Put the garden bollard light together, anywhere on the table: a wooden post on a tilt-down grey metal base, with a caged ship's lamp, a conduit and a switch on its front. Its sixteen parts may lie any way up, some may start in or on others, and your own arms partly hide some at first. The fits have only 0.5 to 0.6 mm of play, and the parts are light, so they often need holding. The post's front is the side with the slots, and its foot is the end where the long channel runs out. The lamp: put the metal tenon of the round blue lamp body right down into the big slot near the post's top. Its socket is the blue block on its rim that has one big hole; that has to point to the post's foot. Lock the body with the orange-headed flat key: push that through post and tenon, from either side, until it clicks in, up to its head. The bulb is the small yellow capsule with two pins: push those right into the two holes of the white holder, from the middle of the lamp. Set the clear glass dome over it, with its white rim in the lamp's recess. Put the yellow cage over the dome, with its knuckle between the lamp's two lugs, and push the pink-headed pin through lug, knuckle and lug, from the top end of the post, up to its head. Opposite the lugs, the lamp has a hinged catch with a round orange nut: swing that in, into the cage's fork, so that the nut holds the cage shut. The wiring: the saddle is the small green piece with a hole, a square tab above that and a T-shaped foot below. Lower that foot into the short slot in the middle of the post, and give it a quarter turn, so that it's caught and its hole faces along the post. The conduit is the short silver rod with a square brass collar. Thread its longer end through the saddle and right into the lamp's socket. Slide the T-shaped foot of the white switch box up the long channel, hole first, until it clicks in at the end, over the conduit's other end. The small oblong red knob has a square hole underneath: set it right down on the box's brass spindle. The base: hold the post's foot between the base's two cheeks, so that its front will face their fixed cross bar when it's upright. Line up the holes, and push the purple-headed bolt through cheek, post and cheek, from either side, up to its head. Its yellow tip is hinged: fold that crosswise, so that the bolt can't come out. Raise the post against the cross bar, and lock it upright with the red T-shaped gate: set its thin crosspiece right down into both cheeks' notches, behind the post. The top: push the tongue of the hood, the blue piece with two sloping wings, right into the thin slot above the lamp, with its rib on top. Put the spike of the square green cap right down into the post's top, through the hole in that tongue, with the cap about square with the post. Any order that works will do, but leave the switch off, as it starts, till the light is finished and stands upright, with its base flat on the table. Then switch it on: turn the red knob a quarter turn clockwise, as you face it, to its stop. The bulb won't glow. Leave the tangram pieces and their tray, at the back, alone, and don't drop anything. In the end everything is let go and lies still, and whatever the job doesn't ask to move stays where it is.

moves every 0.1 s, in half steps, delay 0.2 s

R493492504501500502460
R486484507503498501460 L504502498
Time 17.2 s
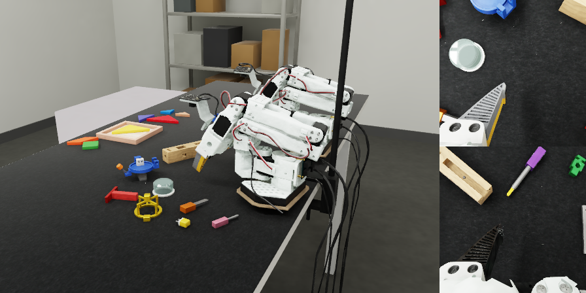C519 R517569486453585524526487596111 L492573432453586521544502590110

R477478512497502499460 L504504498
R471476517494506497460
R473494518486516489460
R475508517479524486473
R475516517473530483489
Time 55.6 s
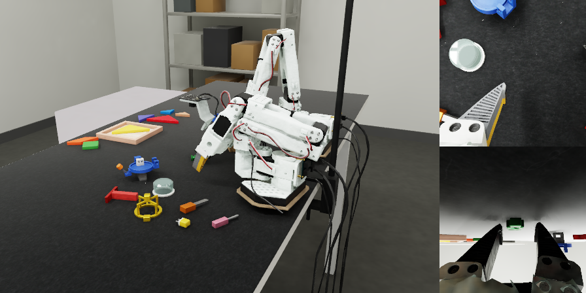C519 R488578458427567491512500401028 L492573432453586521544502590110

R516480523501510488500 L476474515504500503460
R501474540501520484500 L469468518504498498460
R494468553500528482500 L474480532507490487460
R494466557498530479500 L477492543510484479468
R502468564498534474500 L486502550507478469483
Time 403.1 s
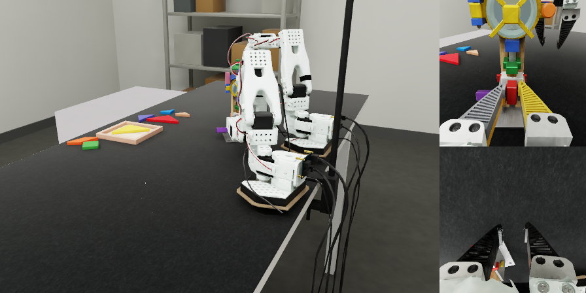C519 R528564521499600498598501482018 L515565489489507599599507511009

hold
L498502496498500501509
L496502497498498501509
L496502497499498498507
L498502496
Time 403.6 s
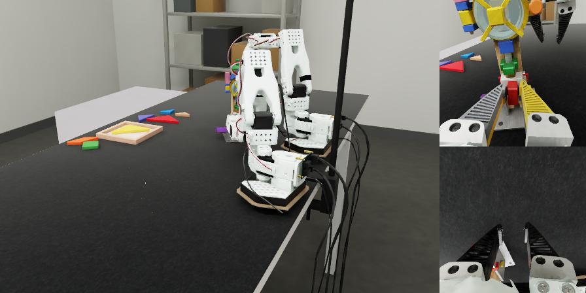C519 R528564521499600498598501482018 L514565489488507599598515511015

L499504498
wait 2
L501504497
hold
L500500491
L503498485
L502500478
L503494476
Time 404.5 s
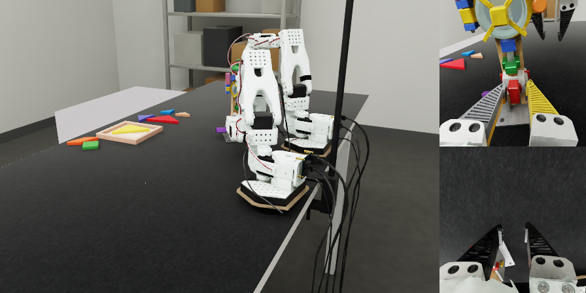C519 R528564521499600498598501482018 L514566488488510599598515511017

L503490476
L504486478503500501500
L502488487
L501486497507500501500
L500490500507500501500
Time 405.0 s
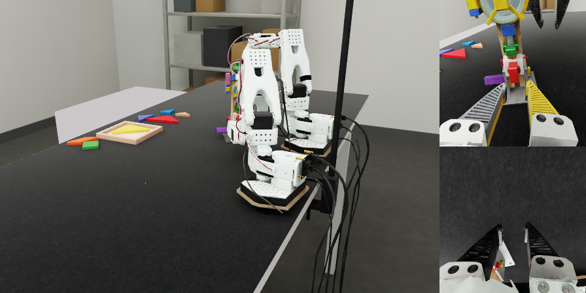C519 R528564521499600498598501482018 L515567482488515598598515510017

L500490500507500501500
L500488500507500501500
L500488500507500501500
L501492502
L500496500
hold
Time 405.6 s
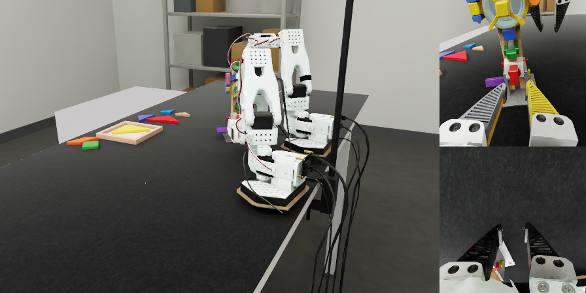C519 R528564521499600498598501482018 L515566482488513598598515510017

hold
L501496502
hold
hold
hold
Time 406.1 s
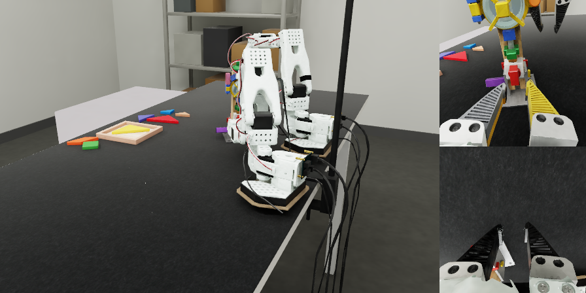C519 R528564521499600498598501482018 L515566482488513598598515510017

hold
hold
L498496501
hold
hold
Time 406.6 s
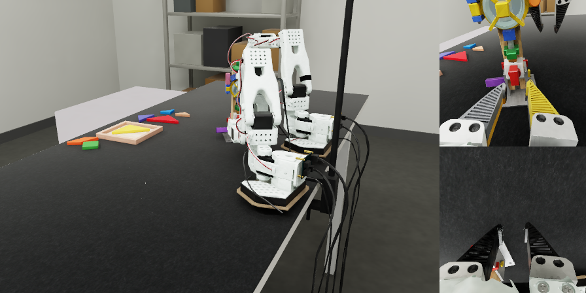C519 R528564521499600498598501482018 L515566482488513598598515510017

hold
hold
hold
hold
hold
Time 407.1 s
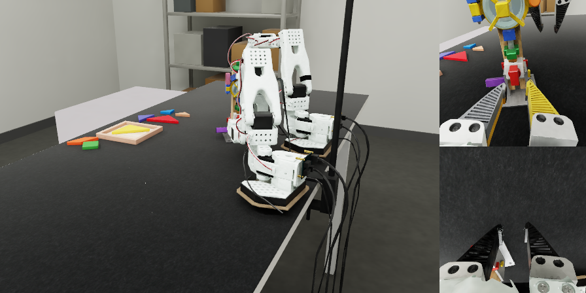C519 R528564521499600498598501482018 L515566482488513598598515510017

done
